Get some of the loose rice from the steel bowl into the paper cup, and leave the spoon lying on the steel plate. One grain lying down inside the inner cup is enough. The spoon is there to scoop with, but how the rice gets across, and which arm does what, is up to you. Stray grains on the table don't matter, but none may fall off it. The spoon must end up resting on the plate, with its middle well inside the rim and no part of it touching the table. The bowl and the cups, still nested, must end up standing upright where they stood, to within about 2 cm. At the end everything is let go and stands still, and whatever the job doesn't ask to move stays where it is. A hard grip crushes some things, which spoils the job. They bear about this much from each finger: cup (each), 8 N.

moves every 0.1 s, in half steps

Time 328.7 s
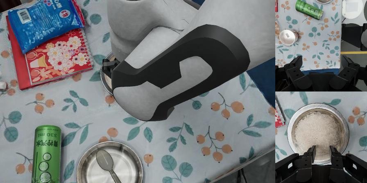C568 R498684330500600500600500501030e556537278 L423624259501600497543496410085e475535156

R495506502
R495506502
R495506502
R494506504
R494506504
R494506504
R494506504
R494504504
R495502506
R495500504
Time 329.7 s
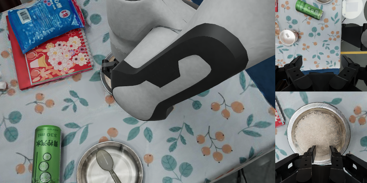C568 R498684330500600500600500501030e555537279 L423624259501600497543496410085e475535156

R498500504
hold
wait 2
R500500504501486498508
R498502508501472498508
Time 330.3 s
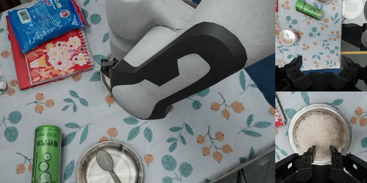C568 R498684331500600500600500504034e555537279 L423624259501600497543496410085e475535156

R496504512501460498514
R495506513501454498507
R499508511501464498506
R502508510501478498500
